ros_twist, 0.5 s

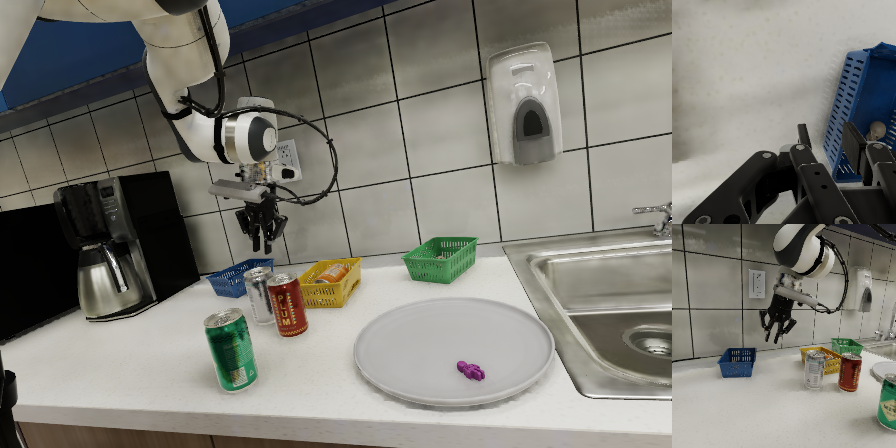R 694 207 114, 6 25 -97, 13 96 26, 31. Camera -39 -269 287, 92 34 -17, 31 -93 -20

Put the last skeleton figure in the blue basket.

twist: {linear: {x: -0.152, y: -0.225, z: 0.013}, angular: {x: -0.13, y: -0.03, z: 0.46}}
gripper: {position: 0.033}
